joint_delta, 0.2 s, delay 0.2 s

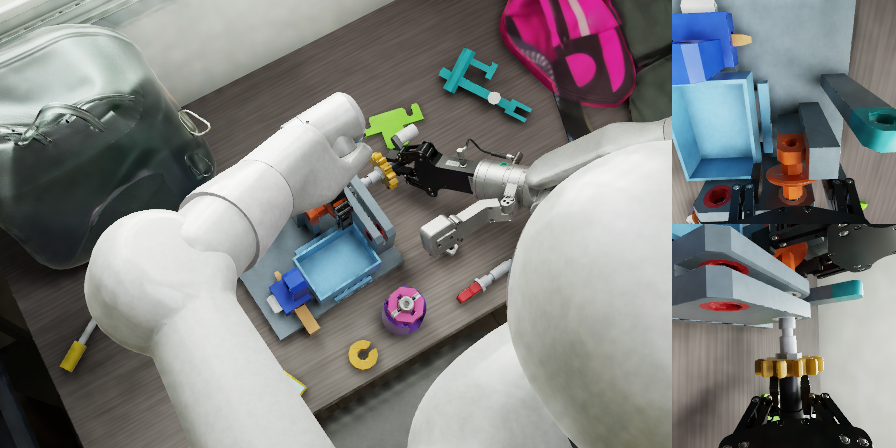R joints 48 50 -113 -89 -3 10 -31, 419 -131 70, 73 51 -45, 51 3 86, 19. L joints -79 0 122 -61 124 -48 33, 416 -10 74, -1 -1 -100, 100 5 -1, 56. Camera 52 198 1220, 27 -16 -95, -51 -86 0

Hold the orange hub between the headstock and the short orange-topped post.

R498490503496505513504481 L500500501500499500500500
